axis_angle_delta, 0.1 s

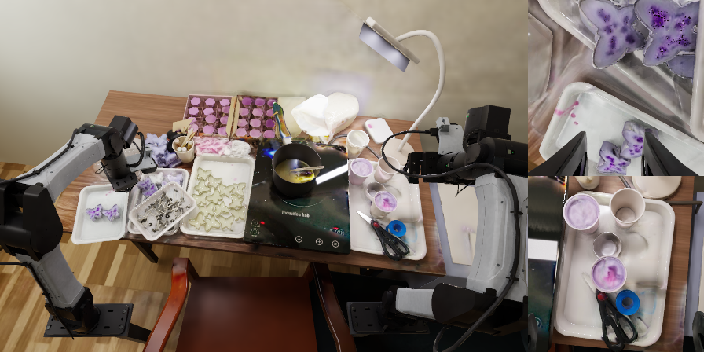R 278 -445 301, 47 -1 -88, -2 -100 0, 98. L 360 352 94, 7 16 -98, -81 -56 -15, 35. Camera -119 -38 916, 53 -3 -85, -1 -100 3

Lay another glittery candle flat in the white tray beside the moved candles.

right position: 0.0 0.0 0.0
left position: 2.4 -0.9 1.2; rotation: 0.44 0.09 -0.89 19.8; gripper: 3.6
